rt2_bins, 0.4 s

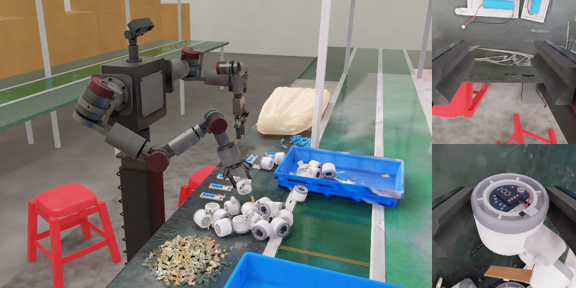R 474 -65 75, 28 32 -91, 88 29 37, 59. L 335 355 139, 7 1 -100, 1 -100 -1, 51. Camera 932 -1681 863, -32 88 -34, 94 34 0

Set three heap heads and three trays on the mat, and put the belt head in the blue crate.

0 120 155 130 210 172 122 148 128 128 128 128 128 128 92
